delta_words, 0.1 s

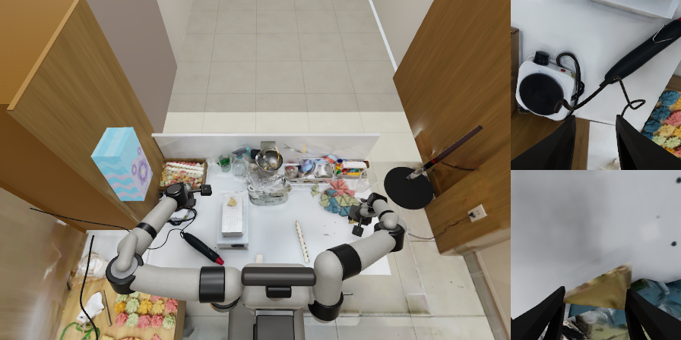R 479 1293 465, 0 100 1, -93 -1 37, 47. L -291 1061 455, 0 100 0, 25 0 -97, 33. Camera 1346, -1 86 50, 100 1 0

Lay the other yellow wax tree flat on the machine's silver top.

R near 2 tipnear 1 close 2 L right 0 open 1
